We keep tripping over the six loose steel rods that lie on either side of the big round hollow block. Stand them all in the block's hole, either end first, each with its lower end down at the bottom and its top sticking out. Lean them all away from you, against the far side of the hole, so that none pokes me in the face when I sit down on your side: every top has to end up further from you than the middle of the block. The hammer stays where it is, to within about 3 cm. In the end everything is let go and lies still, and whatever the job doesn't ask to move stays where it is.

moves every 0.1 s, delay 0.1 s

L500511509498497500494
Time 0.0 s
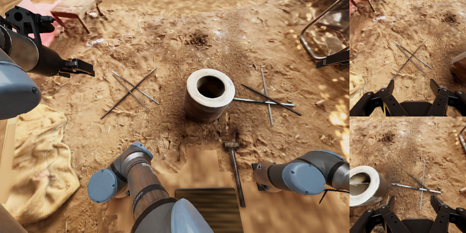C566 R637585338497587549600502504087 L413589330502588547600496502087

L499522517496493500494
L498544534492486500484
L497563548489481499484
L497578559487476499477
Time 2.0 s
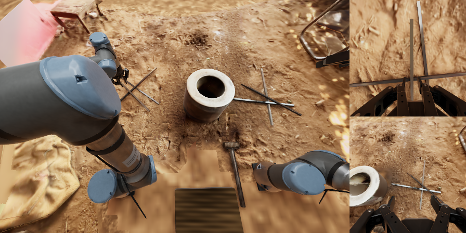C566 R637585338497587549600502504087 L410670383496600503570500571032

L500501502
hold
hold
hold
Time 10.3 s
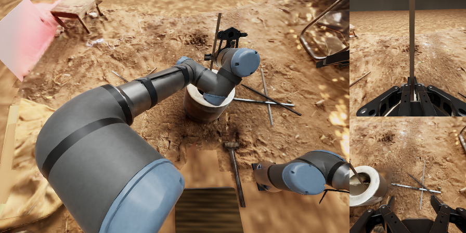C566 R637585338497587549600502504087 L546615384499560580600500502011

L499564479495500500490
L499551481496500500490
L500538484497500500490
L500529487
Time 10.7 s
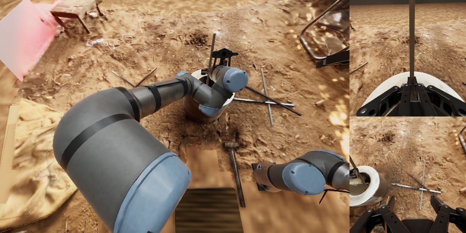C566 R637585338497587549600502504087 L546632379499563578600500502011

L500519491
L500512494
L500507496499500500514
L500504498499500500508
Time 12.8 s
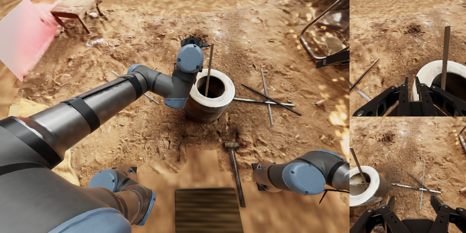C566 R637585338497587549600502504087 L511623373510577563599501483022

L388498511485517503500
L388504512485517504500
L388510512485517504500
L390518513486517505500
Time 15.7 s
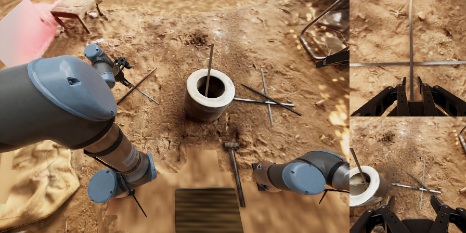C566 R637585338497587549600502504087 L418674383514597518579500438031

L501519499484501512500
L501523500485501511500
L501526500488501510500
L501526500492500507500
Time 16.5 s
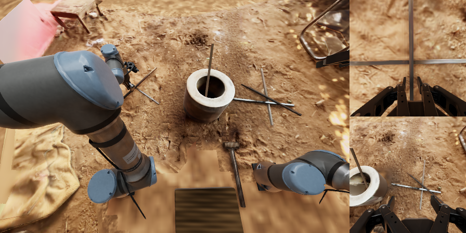C566 R637585338497587549600502504087 L418684382500600500578500438031

L501509500
L501505500
L501503500
hold
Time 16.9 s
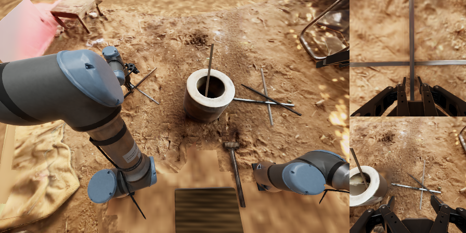C566 R637585338497587549600502504087 L418687382500600500578500438031

hold
hold
hold
hold
L500499500499500500468
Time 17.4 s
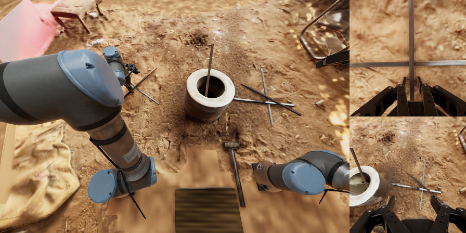C566 R637585338497587549600502504087 L418687382500600500578500438031

L500499500499500500468
L500499500500500500468
hold
L499500501500500500478
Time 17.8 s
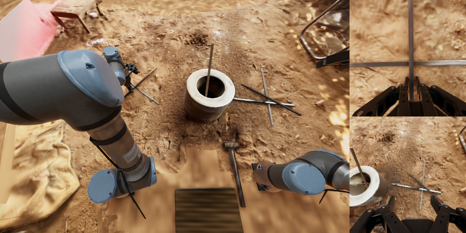C566 R637585338497587549600502504087 L418687382500600500578500438016

L499500501500500500490
L499500501500500500490
L501490501500500500489
L502481500501499500490
L511459501502498498490
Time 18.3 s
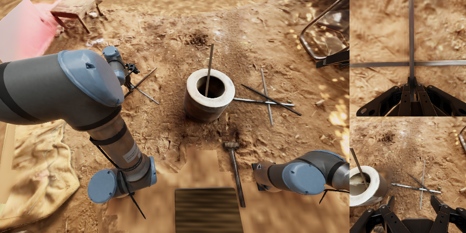C566 R637585338497587549600502504087 L418687382500600499578499438010

L519439502504496497490
L532422503507494495490
L541410503509493494490
L550404504511491493490
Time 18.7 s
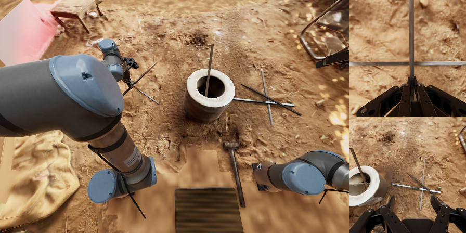C566 R637585338497587549600502504087 L422674383502600502580500440010

L556402504512490492490
L560401504513490492490
L563402504513489492490
L566402504514489492490
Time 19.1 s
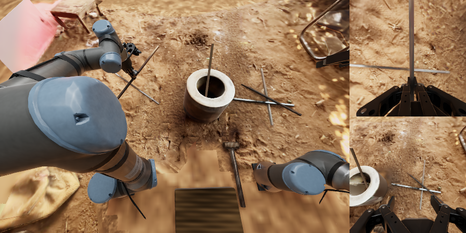C566 R637585338497587549600502504087 L434651384508599512585500447010

L567403504514488492490
L570405505515488492490
L572406505516488492490
L577410505517488492490
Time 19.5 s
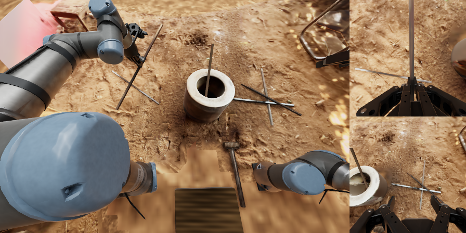C566 R637585338497587549600502504087 L450629386512596525589500455010

L580413505518487492490
L585417506519487492490
L588421506520487492490
L592426507521487493490
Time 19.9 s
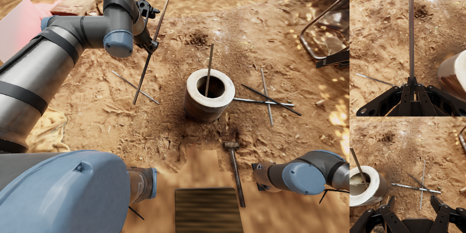C566 R637585338497587549600502504087 L469608387514591540594500465010

L595430507521486493490
L598435507522486494490
L601441507522486494490
L604447507523486495490
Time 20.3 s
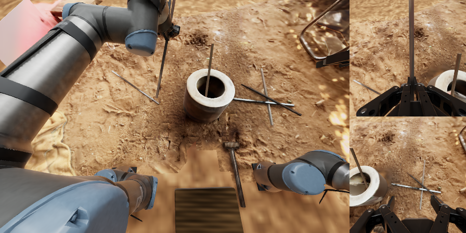C566 R637585338497587549600502504087 L491591389513581557597501476010

L606451507524486495490
L608456507524486496490
L610460507524486496490
L606466506523487497490
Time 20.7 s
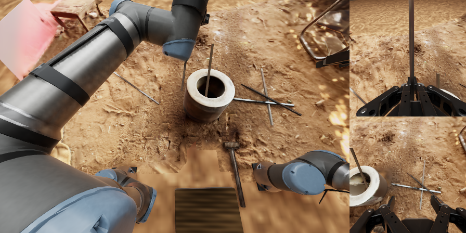C566 R637585338497587549600502504087 L516579392508569572599501488010

L601471505522488497490
L585478504518490498490
L571483503515491499490
L548489501510494499490
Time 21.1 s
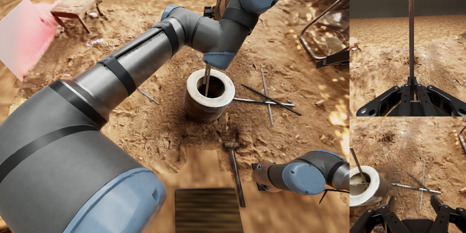C566 R637585338497587549600502504087 L540572394501554584600501498010

L530493500507496500490
L517496500504498500490
L508498500
L504499500
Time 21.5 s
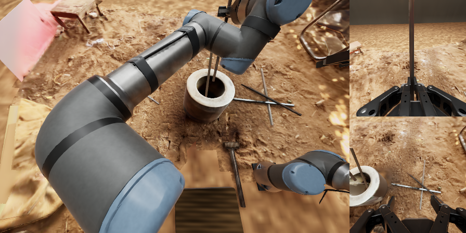C566 R637585338497587549600502504087 L549570394498549587600500502010

L502499500
hold
hold
hold
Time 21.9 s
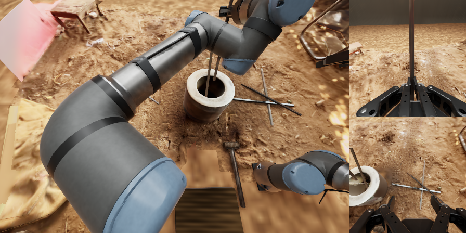C566 R637585338497587549600502504087 L550570394498548588600500503010

hold
L501517498499501500490
L502533496498502500490
L505561493496504500490
L506582490495505500490
L507597487494506500490
L508608485493506500490
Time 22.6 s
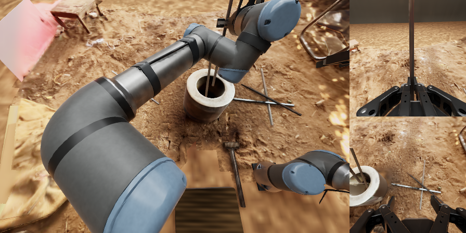C566 R637585338497587549600502504087 L552582393500550587600500500010

L507610482493505500490
L506608480492505500490
L504596479493504500490
L503583478494503501490
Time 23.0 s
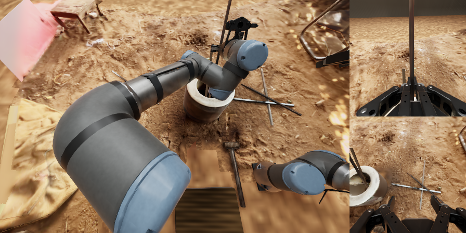C566 R637585338497587549600502504087 L553607389504555584600500496010

L501566480495502501490
L501553482496501501490
L500540485497501500490
L500531487
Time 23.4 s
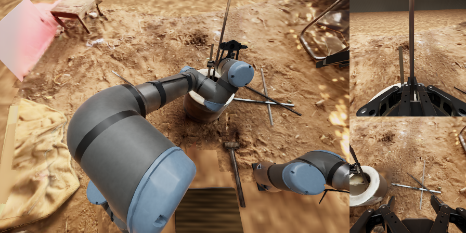C566 R637585338497587549600502504087 L554624384505558581600500494010

L499521491
L499514494
L499509496499500500514
L500506498499500501508
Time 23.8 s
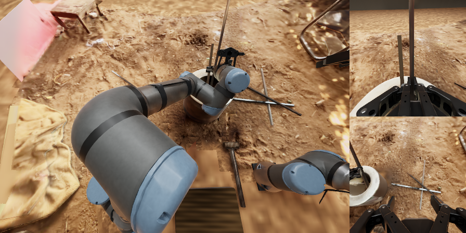C566 R637585338497587549600502504087 L554629382506559581600500493010

L500504498499500501508
L500503499499500501508
L499502499499500501506
hold
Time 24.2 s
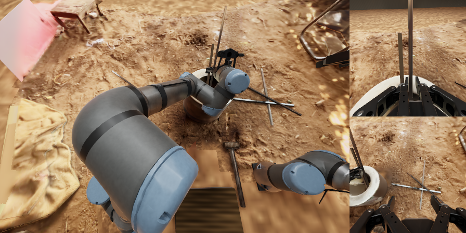C566 R637585338497587549600502504087 L554630381505559580600500493020

hold
hold
hold
L496487495500499499500
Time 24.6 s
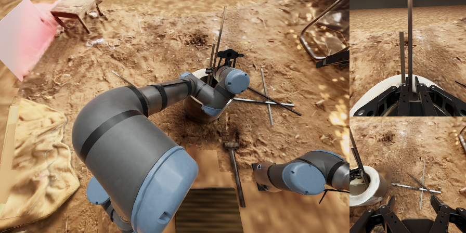C566 R637585338497587549600502504087 L554631381505560580600501493018

L492476488499498499500
L467465485495493499500
L444458484491488500500
L419463490487483500500
L401469497485480499500
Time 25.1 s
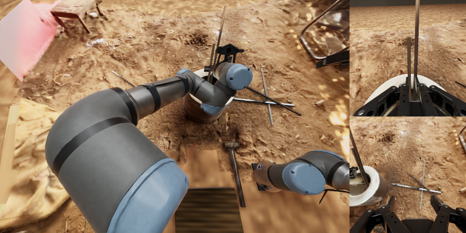C566 R637585338497587549600502504087 L547624378502563578600500498018

L390479504483478498505
L385487508482477497505
L382494512482476496506
L382498515481475495506
